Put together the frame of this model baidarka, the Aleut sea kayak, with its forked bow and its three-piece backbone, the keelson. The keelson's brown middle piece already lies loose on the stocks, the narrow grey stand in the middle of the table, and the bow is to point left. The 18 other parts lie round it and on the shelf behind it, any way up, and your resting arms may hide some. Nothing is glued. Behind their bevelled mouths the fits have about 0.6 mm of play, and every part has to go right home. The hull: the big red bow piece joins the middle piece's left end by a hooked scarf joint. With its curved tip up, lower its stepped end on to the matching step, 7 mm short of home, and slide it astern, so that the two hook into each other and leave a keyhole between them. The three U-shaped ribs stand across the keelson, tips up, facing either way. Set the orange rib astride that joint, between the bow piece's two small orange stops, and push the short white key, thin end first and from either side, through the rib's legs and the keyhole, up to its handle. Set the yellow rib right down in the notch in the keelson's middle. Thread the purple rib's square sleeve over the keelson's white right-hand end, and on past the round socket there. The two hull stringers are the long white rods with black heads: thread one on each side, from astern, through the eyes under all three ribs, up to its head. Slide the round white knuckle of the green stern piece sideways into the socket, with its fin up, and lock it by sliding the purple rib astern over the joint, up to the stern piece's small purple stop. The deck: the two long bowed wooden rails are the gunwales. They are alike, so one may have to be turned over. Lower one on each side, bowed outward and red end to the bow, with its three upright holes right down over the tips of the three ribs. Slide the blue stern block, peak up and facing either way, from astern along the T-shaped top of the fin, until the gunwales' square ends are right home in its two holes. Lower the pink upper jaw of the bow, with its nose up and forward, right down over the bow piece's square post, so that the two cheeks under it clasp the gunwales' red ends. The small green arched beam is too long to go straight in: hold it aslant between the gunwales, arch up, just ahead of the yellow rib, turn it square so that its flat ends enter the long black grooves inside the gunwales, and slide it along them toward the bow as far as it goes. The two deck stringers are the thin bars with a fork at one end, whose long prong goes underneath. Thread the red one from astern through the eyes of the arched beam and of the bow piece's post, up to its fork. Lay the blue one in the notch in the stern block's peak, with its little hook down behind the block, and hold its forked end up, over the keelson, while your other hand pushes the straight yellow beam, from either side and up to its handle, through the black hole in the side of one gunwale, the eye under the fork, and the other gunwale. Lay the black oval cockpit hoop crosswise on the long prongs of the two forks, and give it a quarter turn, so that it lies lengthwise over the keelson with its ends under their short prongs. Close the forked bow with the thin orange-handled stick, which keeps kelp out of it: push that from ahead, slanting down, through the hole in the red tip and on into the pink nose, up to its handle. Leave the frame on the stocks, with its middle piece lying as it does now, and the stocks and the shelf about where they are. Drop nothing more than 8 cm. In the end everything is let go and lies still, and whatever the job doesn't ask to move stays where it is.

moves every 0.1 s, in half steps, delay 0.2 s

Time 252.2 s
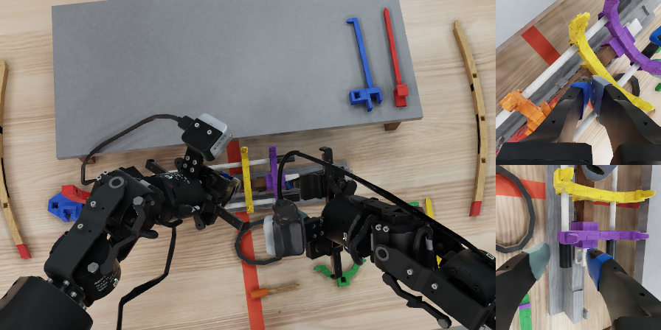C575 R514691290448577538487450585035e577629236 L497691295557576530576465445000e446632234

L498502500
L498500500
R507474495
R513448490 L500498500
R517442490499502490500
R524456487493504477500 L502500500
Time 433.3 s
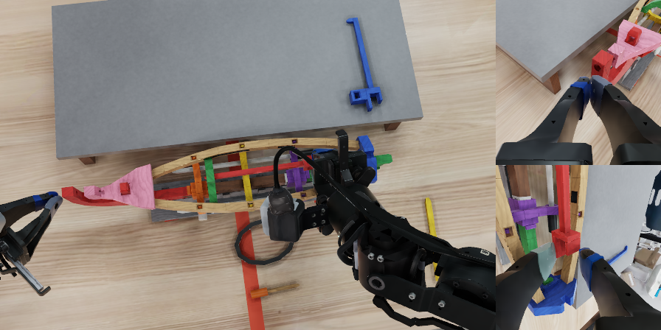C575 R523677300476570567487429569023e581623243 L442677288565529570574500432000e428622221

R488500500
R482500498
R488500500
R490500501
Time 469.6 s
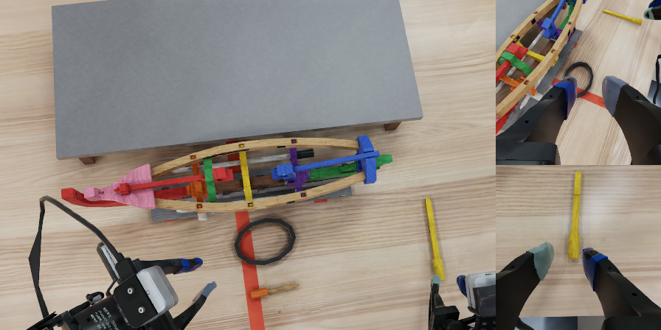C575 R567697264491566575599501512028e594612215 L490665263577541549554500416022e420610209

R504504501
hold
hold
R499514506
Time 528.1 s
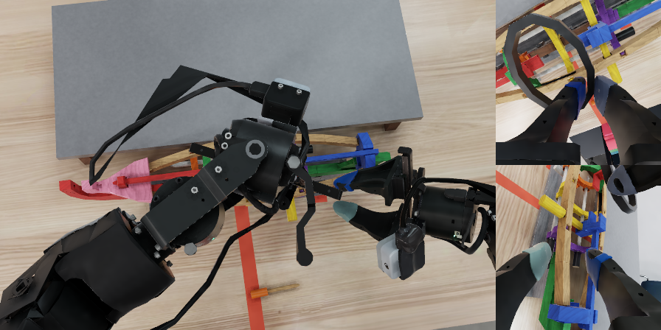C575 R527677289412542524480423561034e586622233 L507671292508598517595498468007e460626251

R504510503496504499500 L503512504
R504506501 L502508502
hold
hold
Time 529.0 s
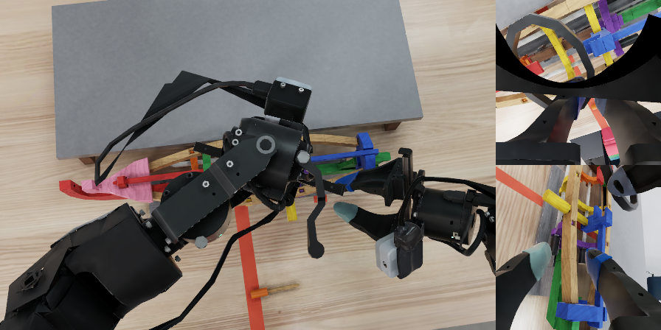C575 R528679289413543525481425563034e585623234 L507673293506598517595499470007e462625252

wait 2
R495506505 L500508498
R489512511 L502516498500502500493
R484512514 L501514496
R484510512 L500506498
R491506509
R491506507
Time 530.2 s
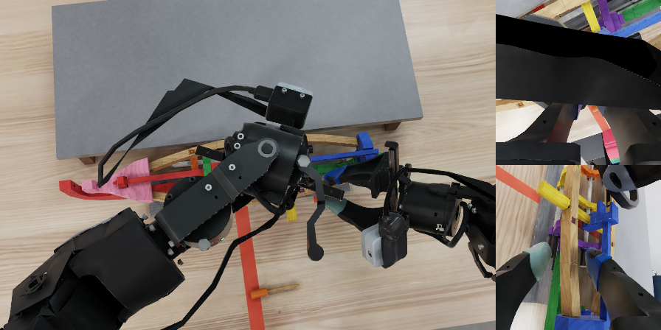C575 R525683292413543526482426564034e581626236 L508675292506598517595499469007e462626251

R491504505 L496498503
R496500503500500500474
R498498502500498500474
R498498502502498500486
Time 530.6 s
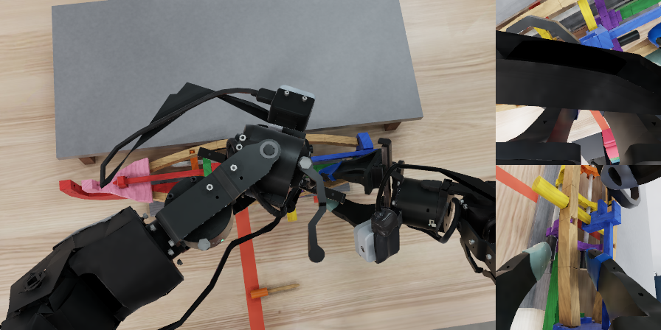C575 R523684294413543526482425564028e579627238 L508676292506598516595499468007e462625252

R498498500502498498493
R498500500500500498493
R500500500500500500493
hold
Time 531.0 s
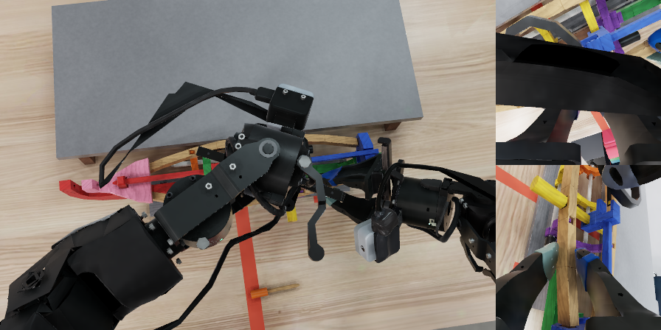C575 R523684294413543525482425564016e579627238 L508675292506598517595499469007e462625252

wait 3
L500502502498504500493
L500506502498508500493
L500512500498506500493
L502514498
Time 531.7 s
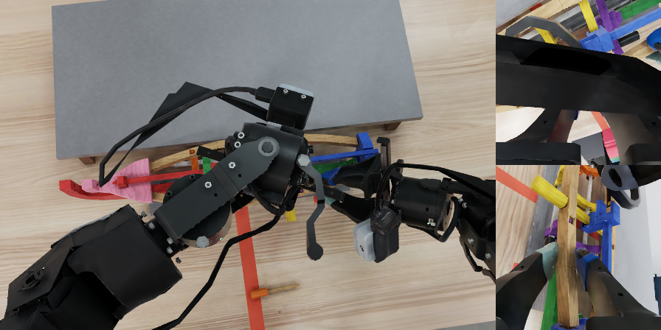C575 R523684294413543525482425564016e579627238 L508676293507598516595499468007e462625252

L503514496
L505516495
L505518493
L503516492
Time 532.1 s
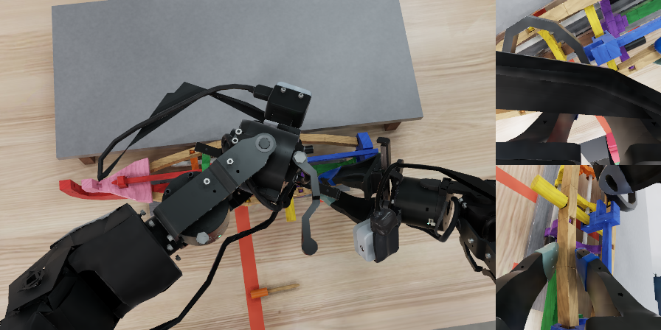C575 R523684294413543526482425564016e579627238 L507677294506598517594500467007e462625252

L503510492
L505506493
L505504493
L505504493
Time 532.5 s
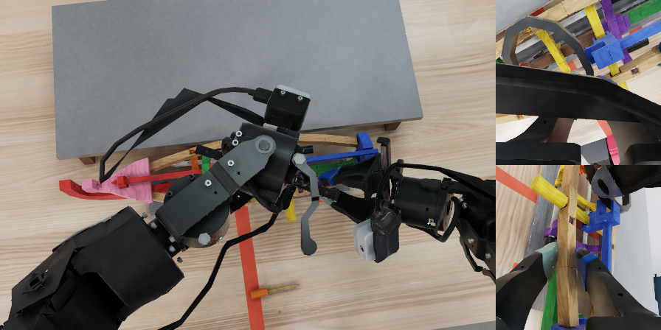C575 R523684294413543526482425564016e579627238 L507679294506598516594499467007e462626251

L503504496
hold
hold
hold
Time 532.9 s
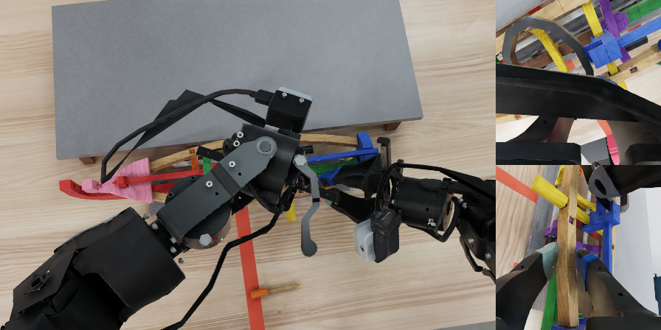C575 R523684294413543525482425564016e579627238 L507679293507599516594499466007e463626251

hold
L498500498500508500493
L496500497500514500493
L495500495500516502493
L493500495500518502493
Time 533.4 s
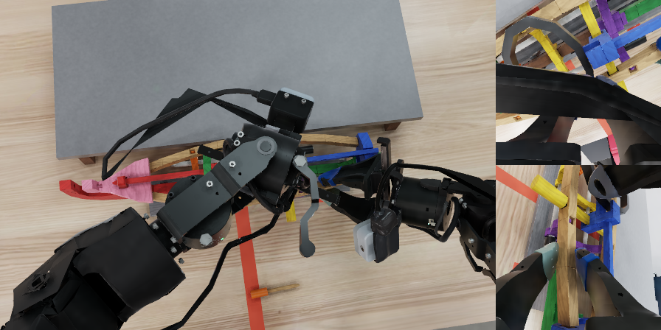C575 R523684294413543525482425564016e579627238 L508679293507599515593499463007e463626251

L493500495500524502493
L491500495500528502493
L489500494500532502493
L487500494500532502493
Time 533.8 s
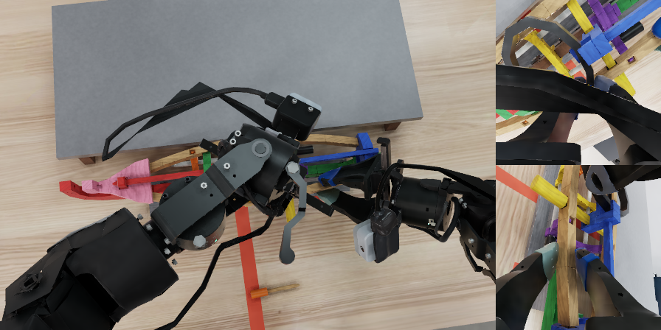C575 R523684294413543525482425564016e579627238 L508680292510598515586499449007e461625251

L486498496500532502493
L486498498502530502493
L486500500502530502493
L484500500502532502493
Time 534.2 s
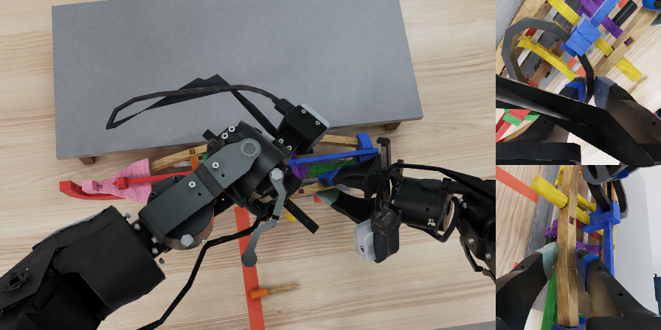C575 R523684294413543525482425564016e579627238 L506680290513599511572498431007e458624252

L484500500500532502493
L484498502502530502493
L482500502502530502493
L481500504502530502493
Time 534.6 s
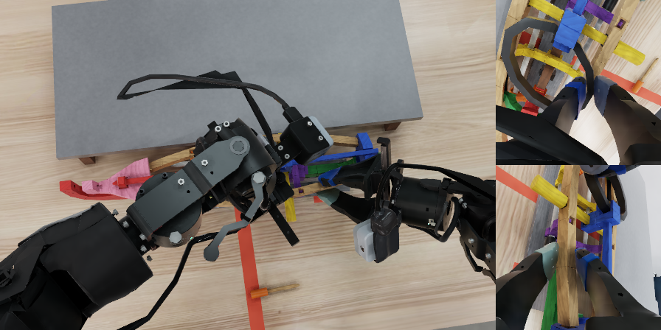C575 R523684294413543525482425564016e579627238 L505680289516598508554498416007e456623252

L481500506502530502493e495502495
L481500508501530504493e497504496
L483500504500528502493
L483500504502528502493
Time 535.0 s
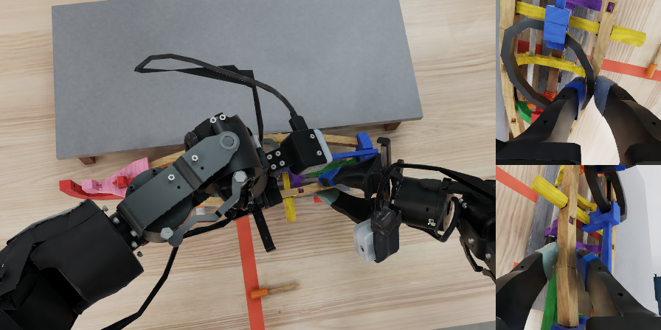C575 R523684294413543525482425564016e579627238 L503680289517598504533498406007e454622252

L483500508502530502493
L481500510502530502493
L483500508502530502493
L483498506502530502493
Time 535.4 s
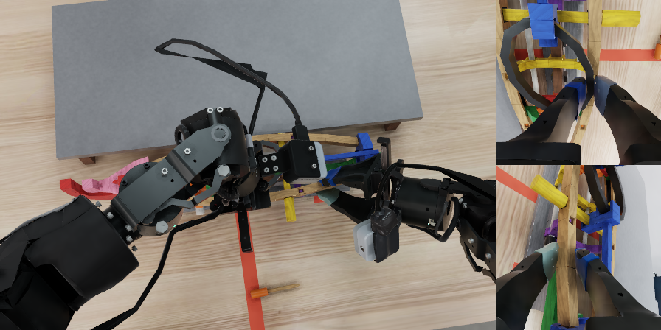C575 R523684294413543526482425564016e579627238 L501680289518598500512498401007e454621253

L487498504502518502493
L493498505502506502493
L493500505
L493500505
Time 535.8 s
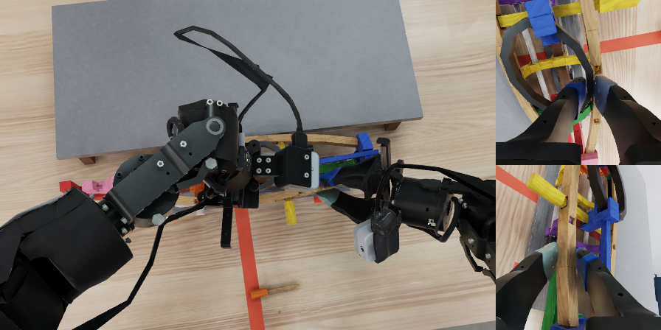C575 R523684294413543525482425564016e579627238 L499680289517598498497498400007e453620254

L493500505
L494500503
L494500503
hold
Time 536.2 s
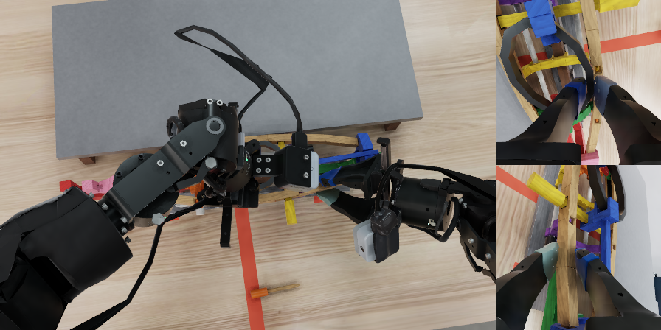C575 R523684294413543525482425564016e579627238 L499680290517598498496498400007e453619254

hold
hold
hold
hold
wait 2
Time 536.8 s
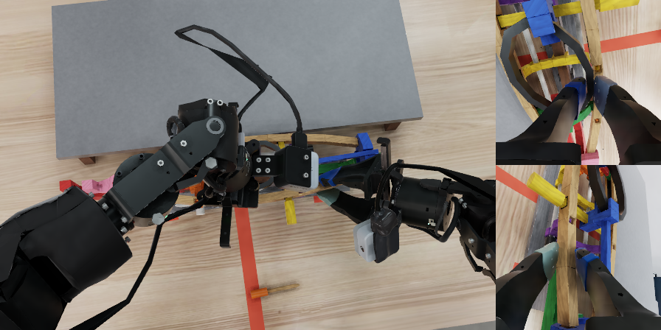C575 R523684294413543525482425564016e579627238 L499680290517598498496498400007e453619254

hold
hold
L500500500500500500525
L502500500500500500525
L502500500500500500519
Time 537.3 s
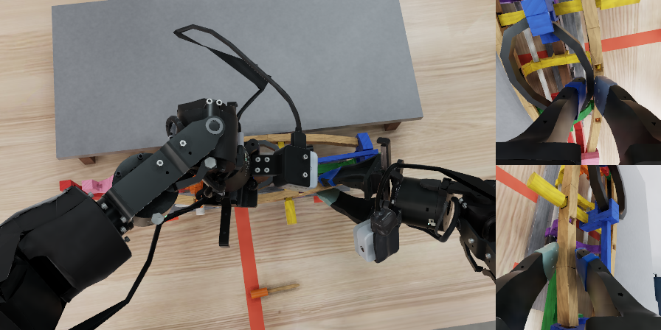C575 R523684294413543525482425564016e579627238 L499680290517599498496499400009e453619254

L504498499
hold
hold
hold
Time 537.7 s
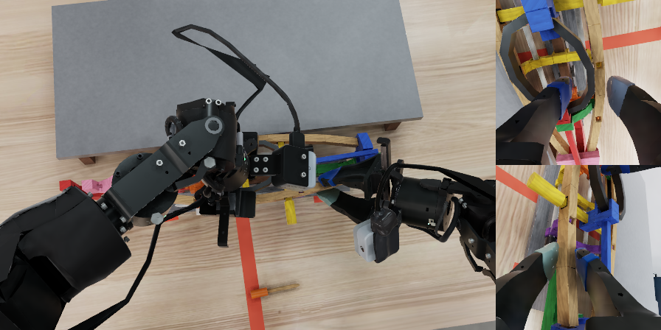C575 R523684294413543525482425564016e579627238 L498680290516599498496499400031e453619254

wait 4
L504470501
L508442501
L509444507504484499500
L505462509504468497500
L506478501503462496500
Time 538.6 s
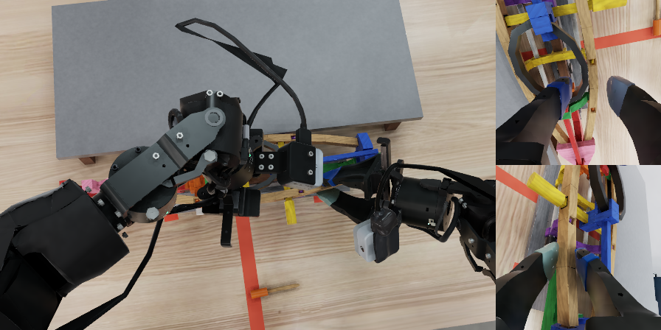C575 R523684294413543525482425564016e579627238 L500673289516599498498498400031e452618255

L510482501502462498500
L514490498500462498500e502502500
L518496498501462496500
L514500498500480498500
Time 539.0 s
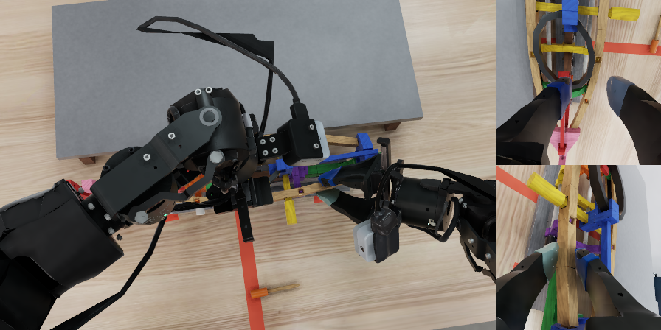C575 R523684294413543525482425564016e579627238 L500668291516599505524501403031e451617255

L510506497500492498500
L504514499498492498500
L504518499498490500500
L506518499500490500500
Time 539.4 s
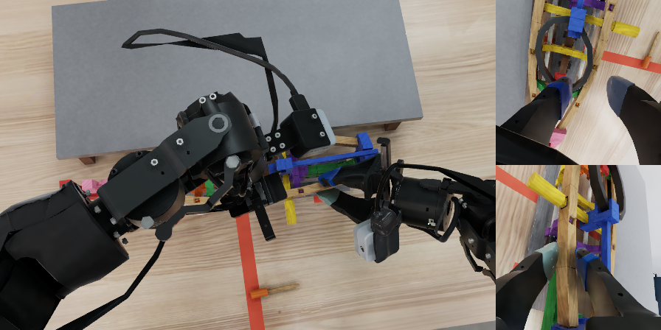C575 R523684294413543525482425564016e579627238 L502668291517598508537501407031e452618255

L508516499500492498500
L504512497
L501508496
L500506498
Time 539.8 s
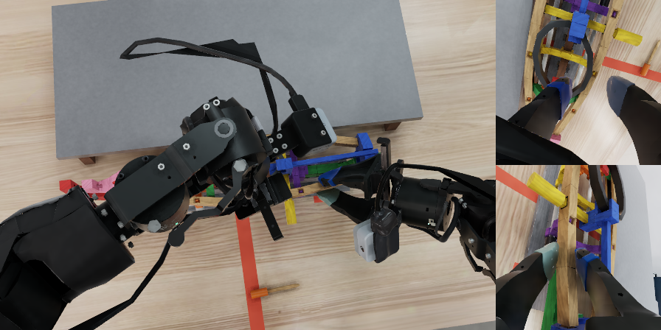C575 R523684294413543525482425564016e579627238 L503670291517598509542501409031e452619254

L500504498
L500504498
L500504498
hold
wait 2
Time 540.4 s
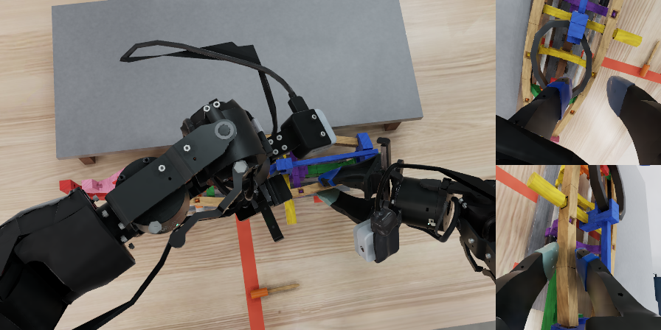C575 R523684294413543525482425564016e579627238 L504671291517598509543501410031e453619254

hold
L502510500
L502518500
L502524498
L504522499
L504514499
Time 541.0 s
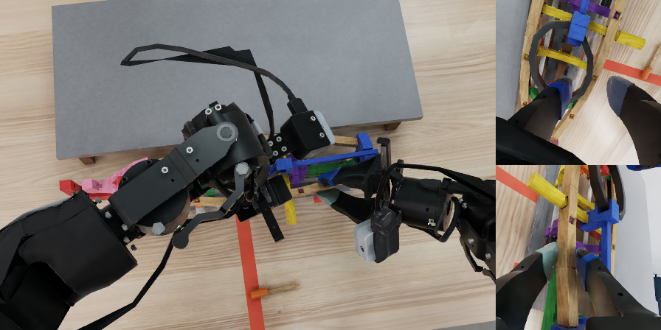C575 R523684294413543525482425564016e579627238 L504673291517598509544501410031e453620254

L504512499
L502512500
L502516498
L502516498e511516491
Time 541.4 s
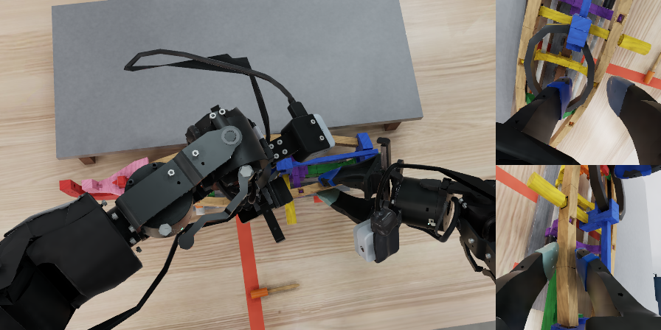C575 R523684294413543525482425564016e579627238 L504676291517598509544501410031e454621253

L502514498e513516490
L504508497
L502502500498500500469
L502498500498502500469
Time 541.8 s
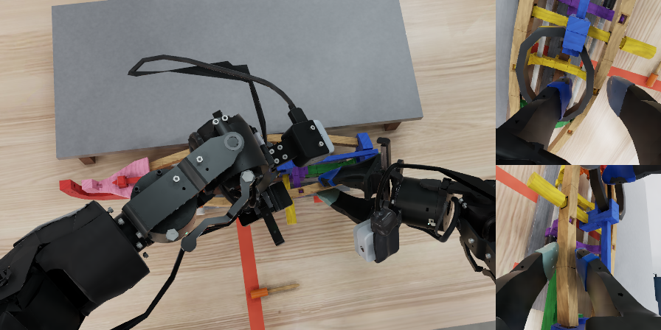C575 R523684294413543525482425564016e579627238 L504679291516598509543501410031e455623252

L502496500500502500482
L502496500500500500494
L502496500500500500494
L502498502500500500494
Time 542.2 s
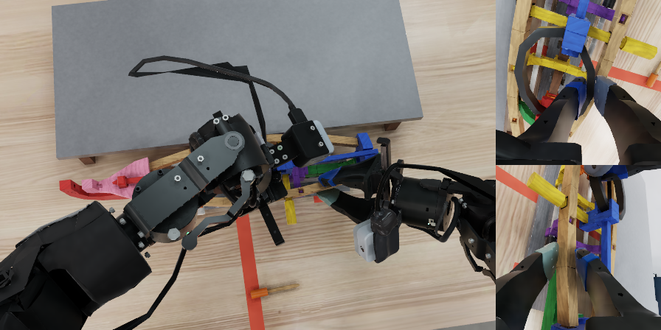C575 R523684294413543525482425564016e579627238 L504680291516598508543500410006e456623252

hold
hold
hold
hold
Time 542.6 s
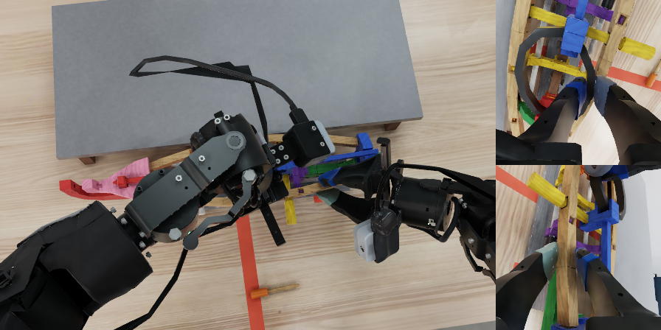C575 R523684294413543525482425564016e579627238 L504680291516598508543500410006e456623252

L494500499500512500494
L490502501500524500494
L488502500502530500494
L490500499502530502494
L490500499500530502494
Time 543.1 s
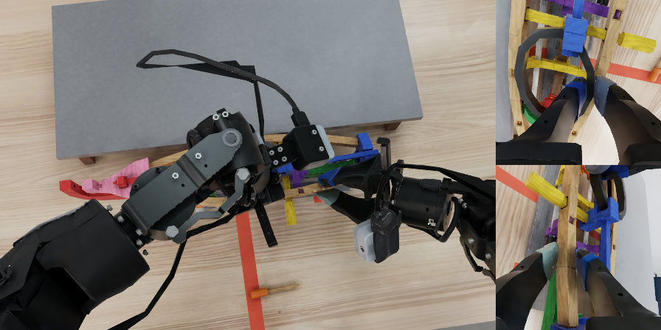C575 R523684294413543525482425564016e579627238 L504680291517598506534500406006e455623252

L490500501500530500494
L494500501500518500494
L496500501
hold
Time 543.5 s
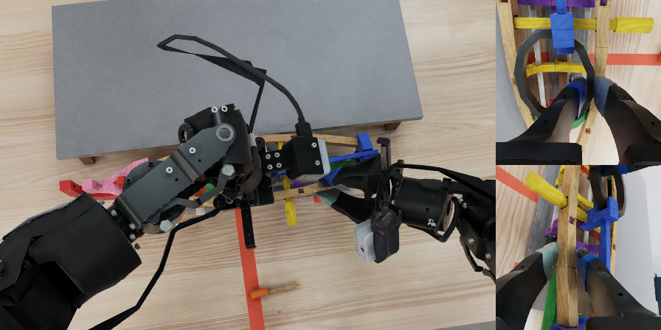C575 R523684294413543525482425564016e579627238 L502680290518598503514500401006e454621253

L496500501
L496500501
hold
L496500497502512502494
L495502493501526504494
L495502495501518504494
hold
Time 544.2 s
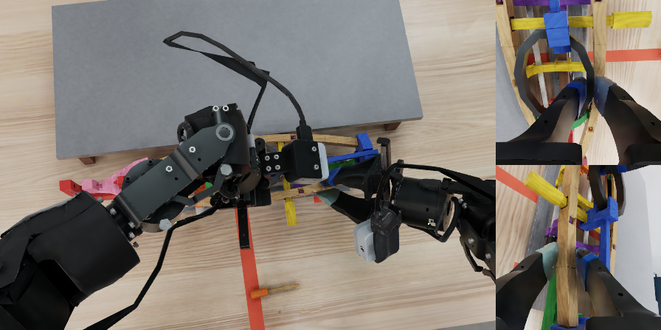C575 R523684294413543525482425564016e579627238 L502680290517598502507501400006e454620254

hold
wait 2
L500500500500500500525
L500500500500500500525
L498500500500500500519
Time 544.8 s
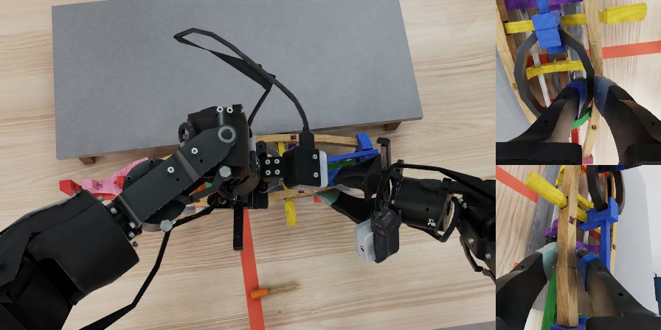C575 R523684294413543525482425564016e579627238 L501680290516599501502501400009e454620254

hold
hold
hold
hold
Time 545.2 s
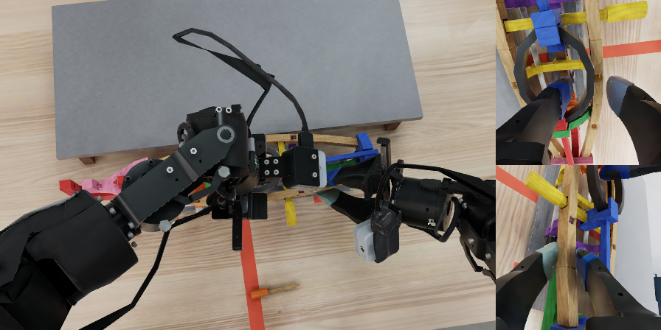C575 R523684294413543525482425564016e579627238 L501680290516599501502501400030e453620254

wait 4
L500472500
L498446500
L502444500506492489500
L504458497509484477500
L508482483508480473469
L518502472508478471469
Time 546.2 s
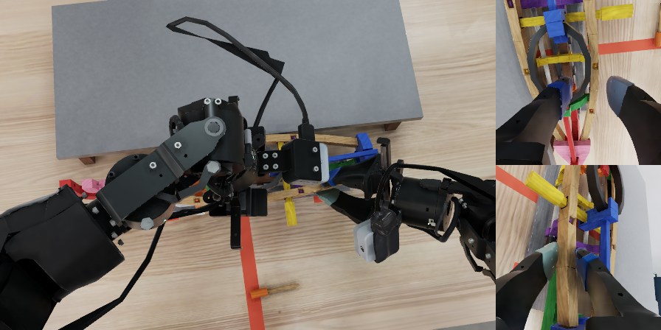C575 R523684294413543525482425564016e579627238 L501671290520598504505503400030e450618253

L521512466508478471483
L518514468508480471500
L518514470506480471500
L516516470506478471500
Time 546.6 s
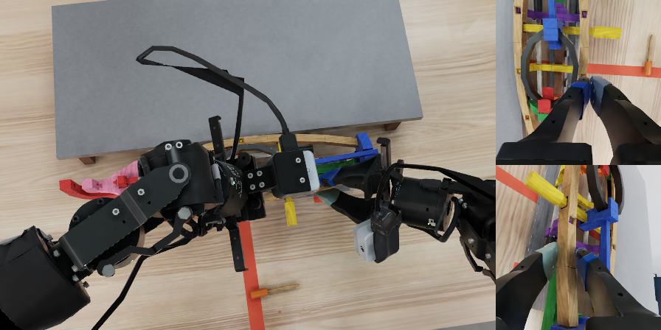C575 R523684294413543525482425564016e579627238 L504671285538591515521508402000e442622245

L516516470508478471500
L516516468508480471500
L516516470506480471500
L514516470506478472500
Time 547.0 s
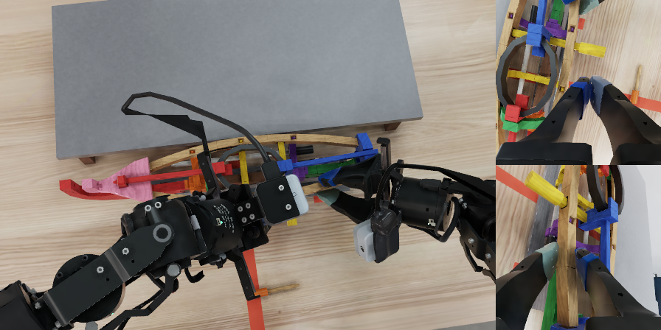C575 R523684294413543525482425564016e579627238 L507674280553580528536509407000e438626234

L512516471506478472500e500520437
L514518472506478471500e506520438
L515524478506476472500
L512530483505478474500
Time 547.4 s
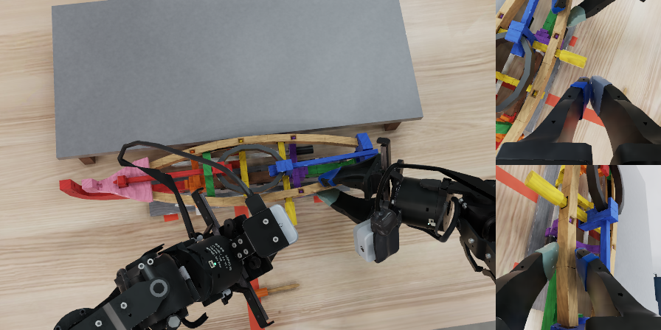C575 R523684294413543525482425564016e579627238 L511676275563566541550505413000e437630224

L513530496502486484500
L510528503499494496500
L509518509
L507514509
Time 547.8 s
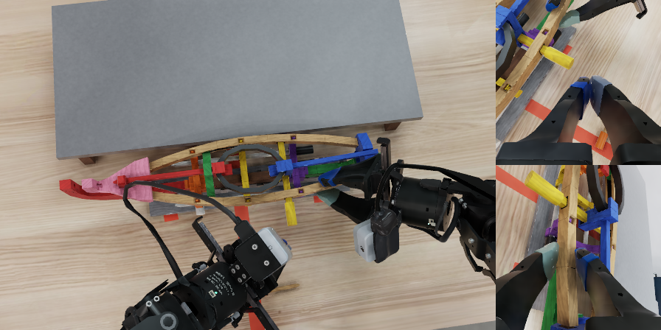C575 R523684294413543525482425564016e579627238 L514680273567555550560500420000e439632217

L507512509
L507512509
L507514507
L505510507
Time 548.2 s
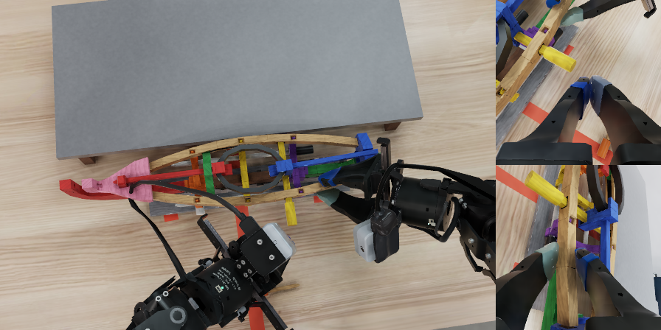C575 R523684294413543525482425564016e579627238 L515683275566555551561500421000e442634218

L503506504
hold
hold
hold
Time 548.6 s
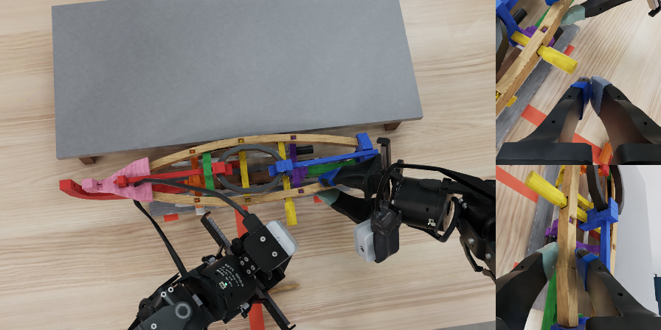C575 R523684294413543525482425564016e579627238 L515685276566555551561500421000e443635219

hold
L501500508
L498500512
L498498512
L498498512
L500498514500500498500
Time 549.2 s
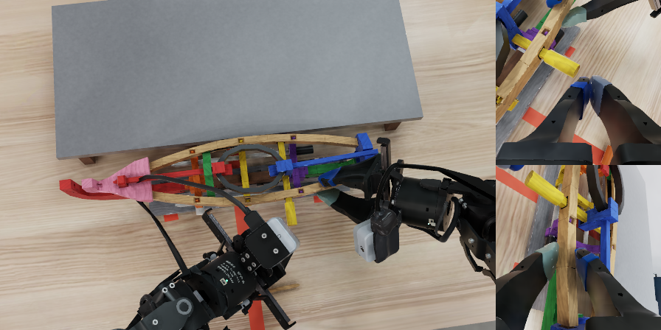C575 R523684294413543525482425564016e579627238 L516685277566555551560501420000e444635220

L498498514
L497498510
L497500506
L497500506
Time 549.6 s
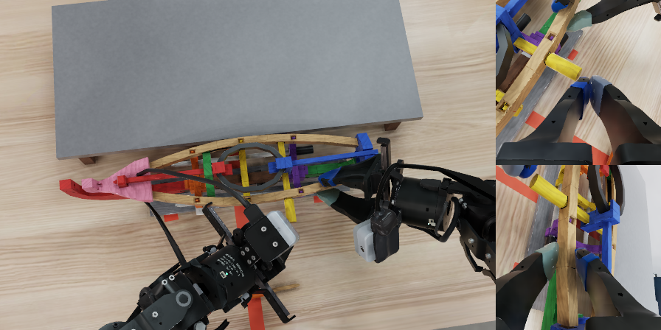C575 R523684294413543525482425564016e579627238 L516685279567555550560500420000e444635221

L497500504
L499498504
L499498504
L499498504
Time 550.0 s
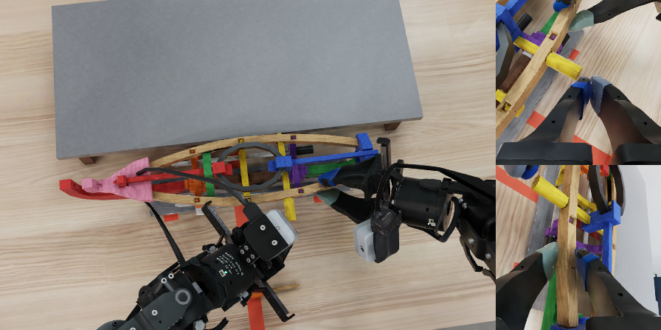C575 R523684294413543525482425564016e579627238 L516685279567555550560500420000e443634220

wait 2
L486478484
L476458465
L451474471497490492500
L438502482494484483500
L434518493494484485500
L438528496494484487500
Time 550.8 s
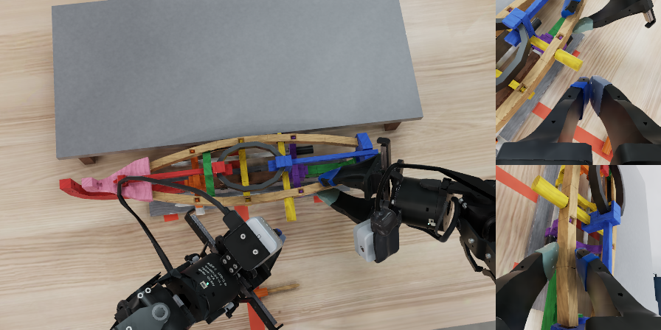C575 R523684294413543525482425564016e579627238 L510679276567551554564497423000e438632217

L436532500496482485500
L430536499496480487500
L432538499497478490500
L439536500499480492500
